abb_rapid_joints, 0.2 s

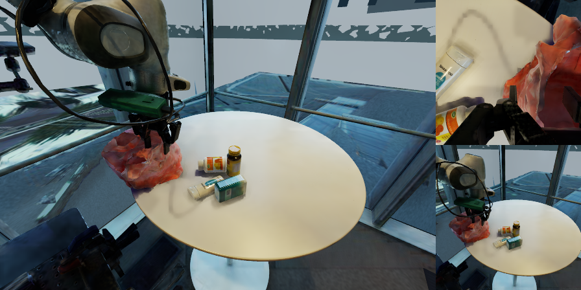R joints 10 -7 -2 -144 5 132 -21, 429 77 146, -7 8 -99, -44 89 10, 55. Camera 230 -328 418, 64 56 -53, 66 -75 0
MoveAbsJ [9.7,-7.2,-1.7,-144.1,5.4,132.1,-21.2], vmax, fine, tool0;
g_MoveTo 55.3;

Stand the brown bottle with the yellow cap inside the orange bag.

MoveAbsJ [9.5,-10.2,-2.0,-141.8,5.0,126.9,-21.0], vmax, fine, tool0;
g_MoveTo 54.6;
